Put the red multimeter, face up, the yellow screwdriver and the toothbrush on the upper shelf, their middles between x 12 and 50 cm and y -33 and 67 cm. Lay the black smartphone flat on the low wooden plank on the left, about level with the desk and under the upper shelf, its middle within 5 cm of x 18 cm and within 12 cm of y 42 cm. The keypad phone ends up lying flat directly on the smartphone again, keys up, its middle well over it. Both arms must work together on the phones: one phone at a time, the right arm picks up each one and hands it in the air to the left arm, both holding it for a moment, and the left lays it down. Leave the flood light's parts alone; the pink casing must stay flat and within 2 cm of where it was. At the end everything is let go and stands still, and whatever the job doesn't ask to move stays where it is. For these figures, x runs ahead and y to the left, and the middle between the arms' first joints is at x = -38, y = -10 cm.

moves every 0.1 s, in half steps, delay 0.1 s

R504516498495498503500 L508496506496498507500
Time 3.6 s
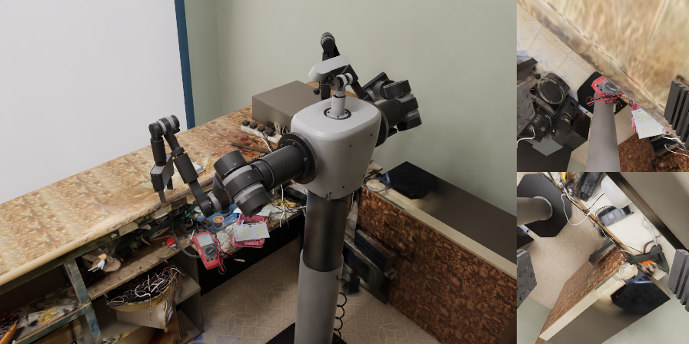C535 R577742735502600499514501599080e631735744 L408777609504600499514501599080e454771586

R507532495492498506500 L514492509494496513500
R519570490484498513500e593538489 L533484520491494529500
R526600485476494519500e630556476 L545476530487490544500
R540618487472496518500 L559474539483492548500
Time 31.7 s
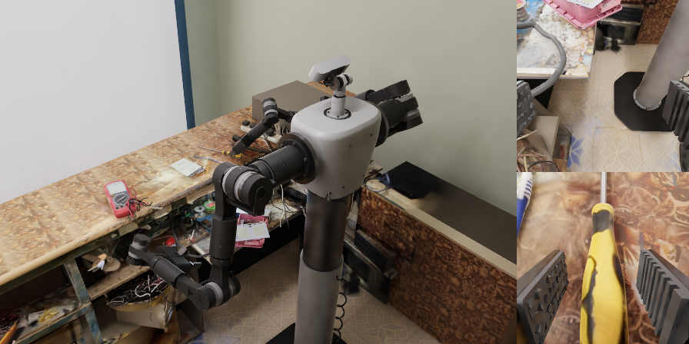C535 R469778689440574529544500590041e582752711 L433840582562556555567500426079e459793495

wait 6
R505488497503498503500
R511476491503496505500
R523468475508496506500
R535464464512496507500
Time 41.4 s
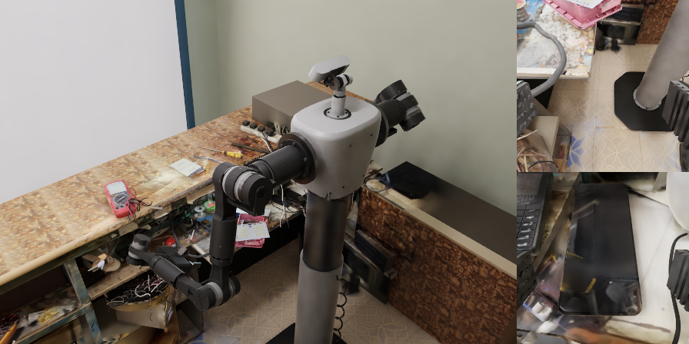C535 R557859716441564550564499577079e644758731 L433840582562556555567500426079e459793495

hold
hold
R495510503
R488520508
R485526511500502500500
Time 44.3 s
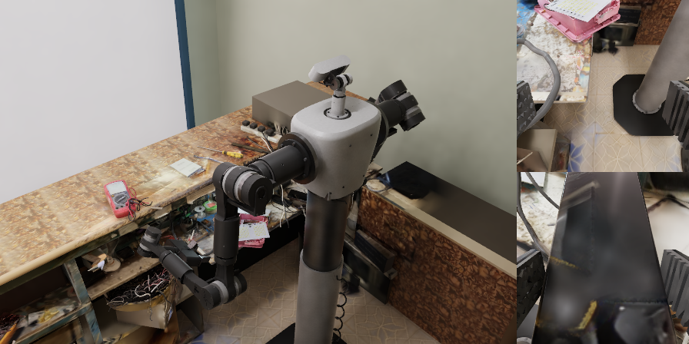C535 R563851697424558529533496594067e650754733 L446839594564557552563500422079e466796501

R469468375507472498490 L595492580502510501500e557524566
R456470382507472495490 L595488585503510500500
R435472391505470494490 L595488580501510498500
R419474398502470491490 L592490577501508498500
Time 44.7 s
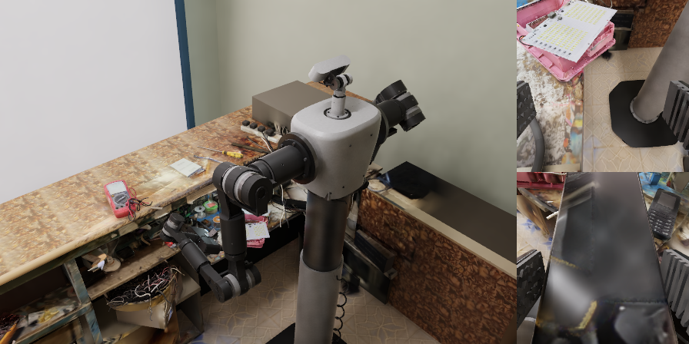C535 R558847675422560518515490598067e641758731 L463838607567558547558500419079e474800511

R405476407503468490490 L589490575500508500500
R397476411502466491490 L589490575500508500500e548508561
R396478431497462495490 L587488573503506500500e548504558
R399480449494456498490 L587486576503506500500
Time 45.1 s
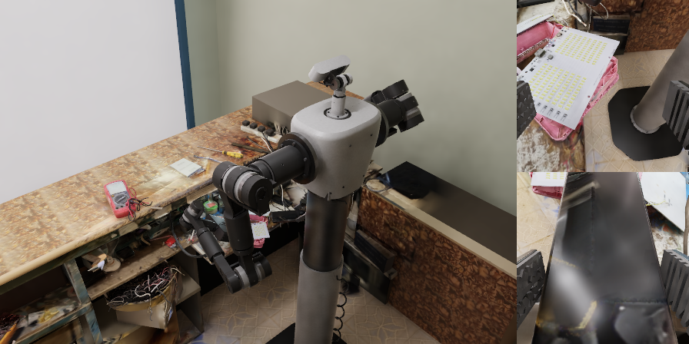C535 R537843653426567495485491599067e617753730 L483836624568558544554500416079e483801524

R407486480492452501490 L581490568500506500500
R411492493486450504490 L577490564500506500500
R436496511492464504490e463442513 L555492546e493500520
R457496511496478502490 L537494531e478500505
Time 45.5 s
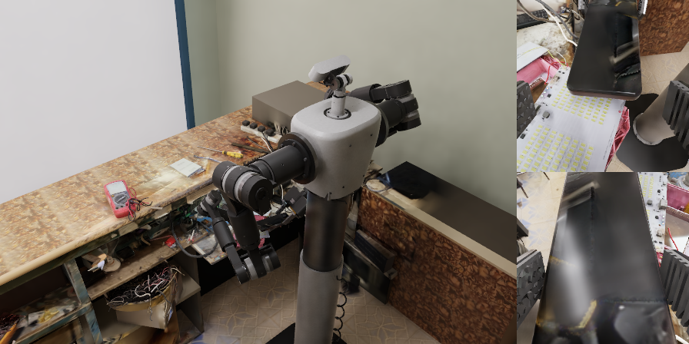C535 R522842649432565468456498590067e603740733 L496835636570559542551500414079e489801531

R479498506496490502490 L514502509
R493498505 L504500501
hold
hold
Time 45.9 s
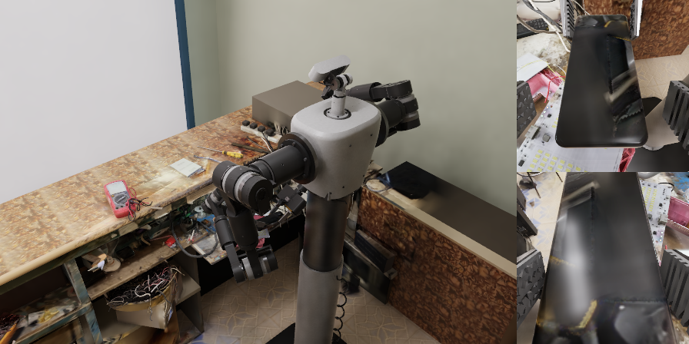C535 R519841650434564462450500586067e601737734 L499834638570558541550501414079e486801532

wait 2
L506508502
L513516506497500500500
L518522510e486500498
L521522512497500497500e480500496
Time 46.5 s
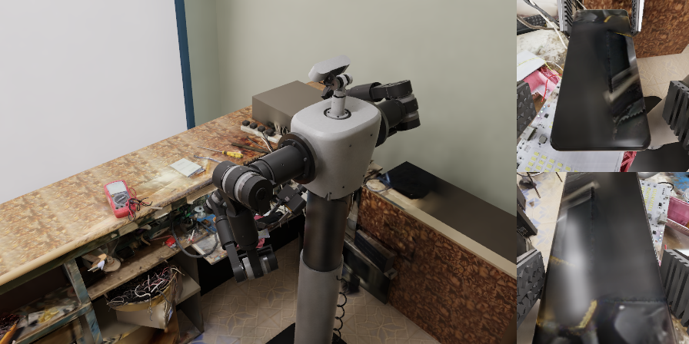C535 R519841650434564462450500586067e601737734 L501836640570559541551500414079e486801532

L518522507
L516516509
L512512507
L509506505e481500492
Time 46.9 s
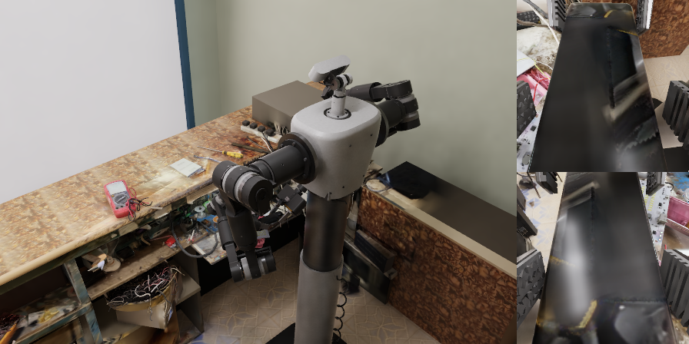C535 R519841650434564462450500586067e601737734 L505841642570559540551498414079e484802532

L504502501502500501460e478500489
L498504496500500503460
L501502498500500500460
L500500500500500500460
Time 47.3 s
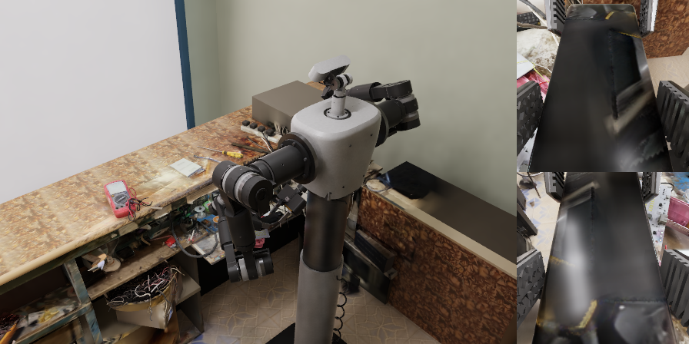C535 R519841650434564461450500586067e601737734 L505841642570559541551499414067e483802531

L499500502500500500460
hold
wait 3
R500500500500500500514
R500500500500500500514
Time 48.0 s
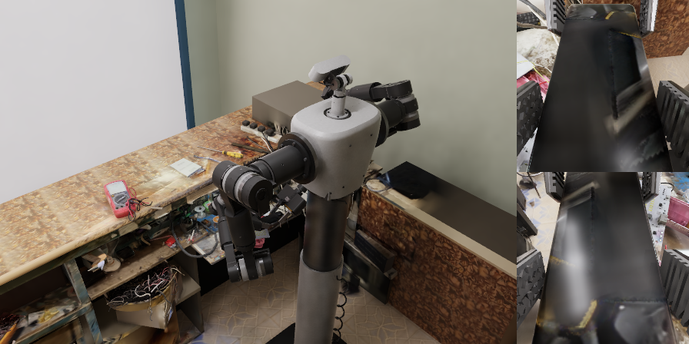C535 R519841650434564461450500586070e601737734 L505841642570559541551499414067e483802531

R500500500500500500510
hold
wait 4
R509496505 L492500494
R517492511 L483500489
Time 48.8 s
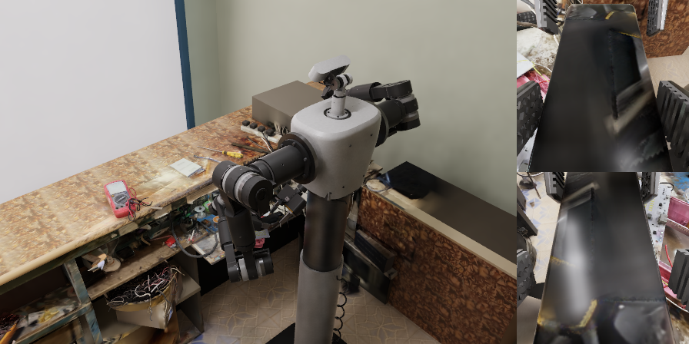C535 R519841650434564461450500586081e602737734 L505841642570559540551499414067e482802531

R535484524500504500500 L464502475
R548478536502508501500 L447500463
R548490551500526503489 L429502451500496500490
R545502561498542506489 L417504443500492500490
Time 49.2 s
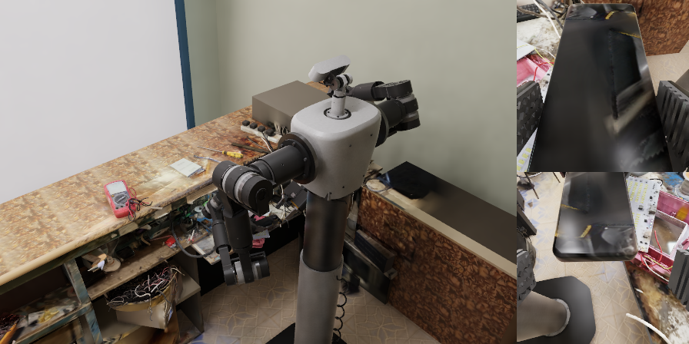C535 R526837656431563466455499589078e612737737 L497841636570559541551499414067e478801526

R544516566495552503490e645588486 L405506436500488500490
R539526575494558500493 L397508429500488500490
R533532582496560499500 L393508425502486501490
R527536583498558496500 L393508425503486500490
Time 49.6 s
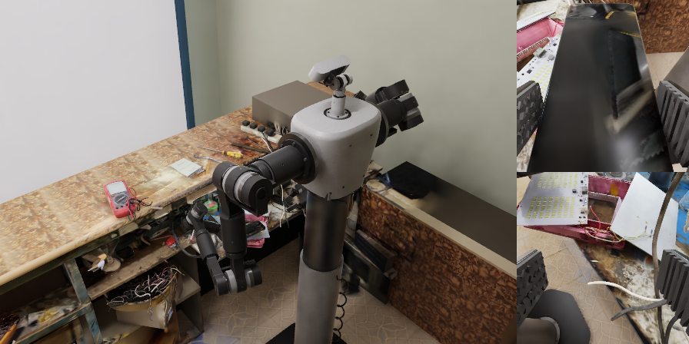C535 R532840672421560494492499600066e636752735 L478841623567557547557499418067e471800515

R521536583498556496500 L396510425501486498490
R517534582497556497500 L392510427500484500490
R519534584498558496500 L393512428500480500490e491488461
R517534585498558496500 L392514430500478500490e496490468
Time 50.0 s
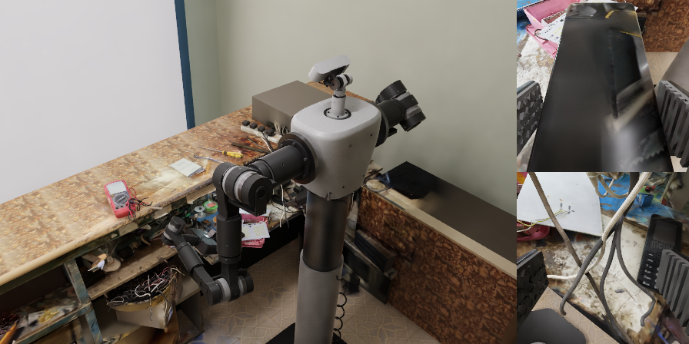C535 R537846691427562527535500594065e644763727 L456843608562556555566501425067e466797503

R506534565497544497500 L392514435501476498490
R498536548497530497500 L389516436500474500490
R492528528498514499500 L390518439498472499490
R488522511 L390518439498472499490
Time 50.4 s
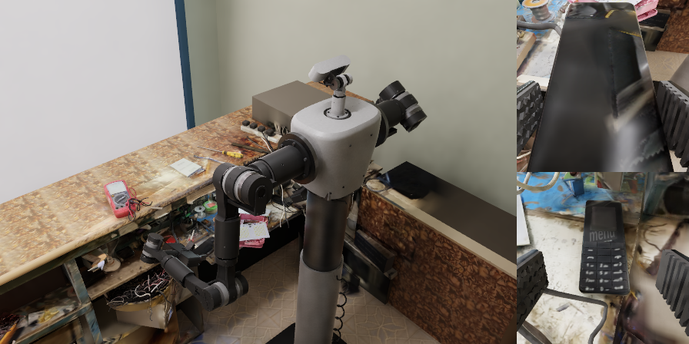C535 R538854705439564547561500580065e643770721 L431846594550555567580500440067e463795497

R495512503 L390518439500472500490e488494498
R499504502 L388518437500472500490e488496505
L389518459502472501490
L390522473503476503490
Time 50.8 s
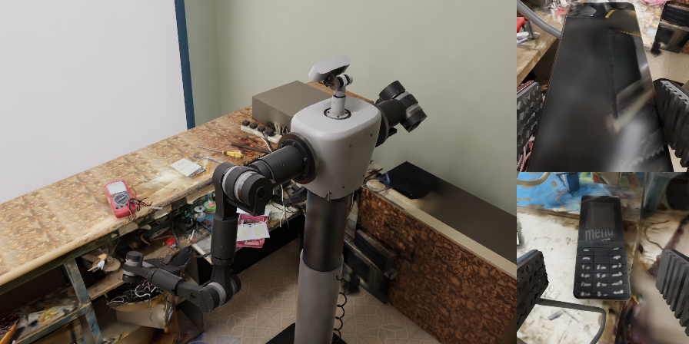C535 R537855706439564546561500580065e642770720 L411850583538555575589500455067e460793496

L395524498505480504490
L398524519503484505490
L417516537503490503490
L433510546503494503490
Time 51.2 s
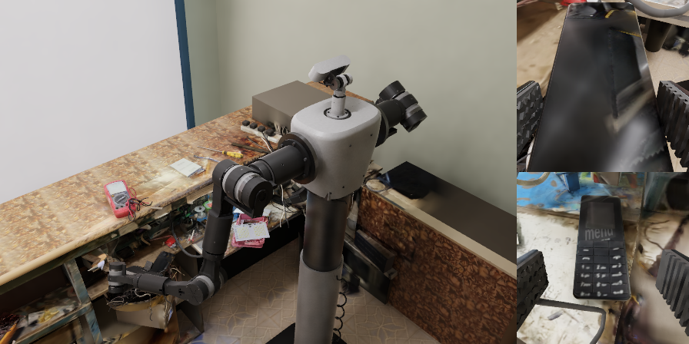C535 R537856706439564546561500580065e642770720 L390856583526554580594504467067e450791502

L449506554
Re489496504 L460502557e457488560
Re489496504 L465500557e460486560
L467498558
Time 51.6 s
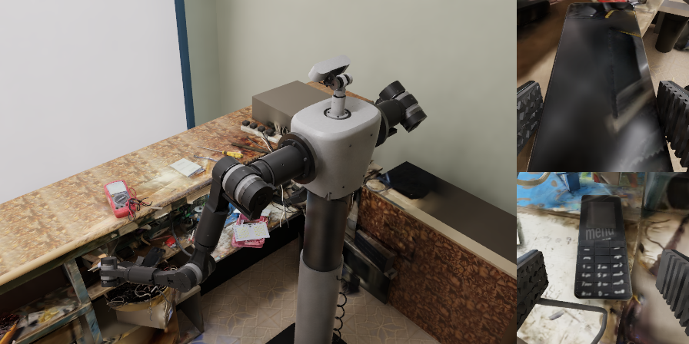C535 R537856706439564546561500579065e641770721 L380858593524554581595505469067e440788512

L475504542
L484508528
L491508514
L495504506
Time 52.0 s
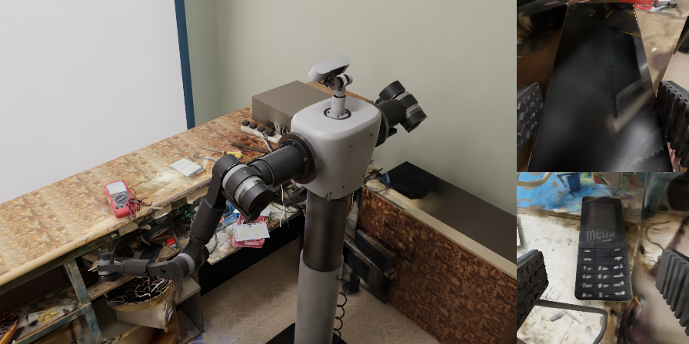C535 R537855706439564546561500580065e641770721 L376860600524553581595505469067e434785520

L499502502500500500514
L499500502500500500514
L500500500500500500510
hold
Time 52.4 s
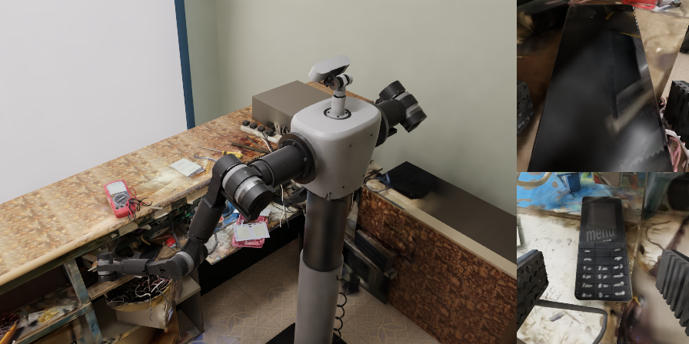C535 R537855706439564546560500580065e641770721 L376860600524553581595505469081e433784521

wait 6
R495510503
R491520508
R487528512
R484532516
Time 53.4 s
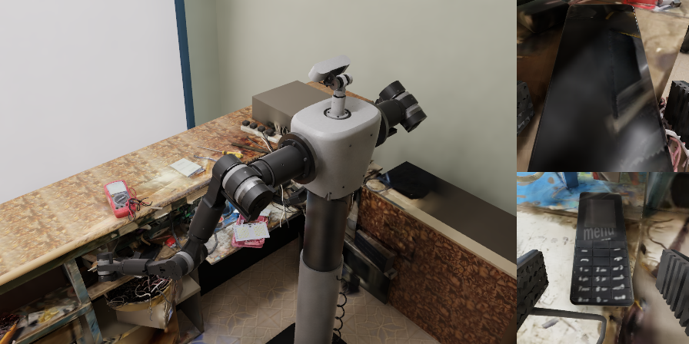C535 R536858707439564546560500580065e640771720 L376860600524553581595505469081e433784521

R485528511
R489522507
R493514505
R495510503
